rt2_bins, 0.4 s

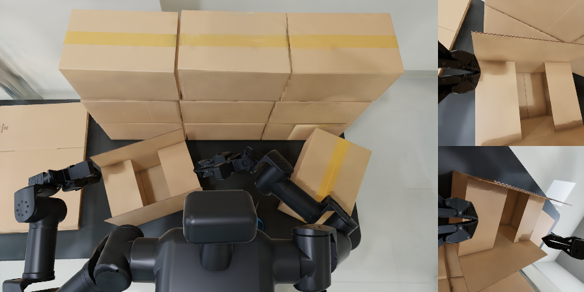R 332 72 268, 2 78 -62, 85 31 42, 0. L 309 446 267, 33 -31 -89, -92 -33 -23, 0. Camera -10 5 1444, 35 -2 -94, 0 -100 2

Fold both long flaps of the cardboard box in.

0 120 118 133 127 129 128 255 130 136 133 126 129 128 255
